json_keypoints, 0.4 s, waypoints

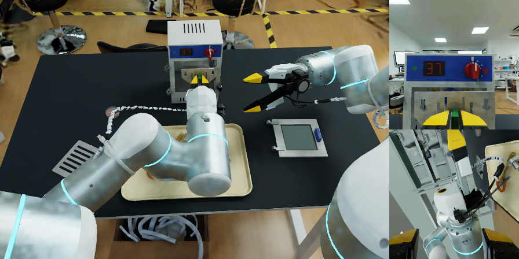R 692 -141 219, -33 94 5, -31 -6 -95, 79. L 816 -20 168, 100 1 -1, 1 -100 1, 8. Camera 76 26 857, 62 -3 -79, -4 -100 1
{"right": {"points": [731.8, -254.3, 213.1, 707.8, -138.0, 265.4, 676.7, -144.3, 171.8]}, "left": {"points": [696.3, -21.0, 168.8, 816.5, -34.0, 167.8, 816.2, -5.7, 167.6]}}

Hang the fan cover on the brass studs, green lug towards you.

{"right": {"points": [731.9, -254.2, 213.0, 707.8, -137.9, 265.5, 676.7, -144.2, 171.8]}, "left": {"points": [758.5, -13.2, 163.6, 878.7, -19.8, 160.4, 878.1, 0.2, 160.4]}}
